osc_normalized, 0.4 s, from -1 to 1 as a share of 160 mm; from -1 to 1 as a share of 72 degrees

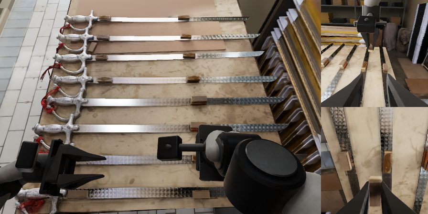R 408 -136 96, 0 2 -100, 100 -6 0, 15. L 389 89 137, 1 -100 2, -100 -1 1, 31. Camera 313 -33 552, 45 0 -89, 0 -100 0

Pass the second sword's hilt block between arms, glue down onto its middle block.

[0.086, 0.007, -0.184, 0.000, 0.000, 0.000, 0.80, 0.000, 0.000, 0.000, 0.000, 0.000, 0.000, 0.30]
